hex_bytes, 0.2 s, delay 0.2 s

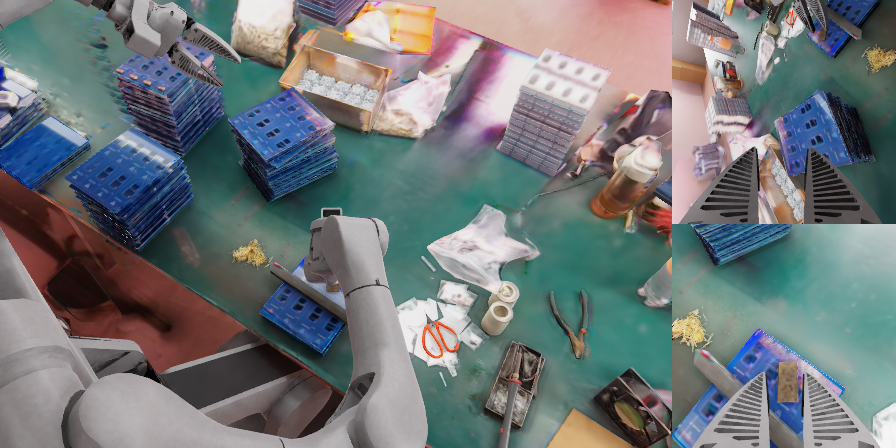R -12 1015 602, -2 92 40, 100 1 2, 43. L -229 740 923, 74 67 2, -66 73 -19, 58. Camera 1089, 0 81 58, 100 0 0

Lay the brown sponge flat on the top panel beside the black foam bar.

71D83A62B7DD9098487D480080080080080080080B
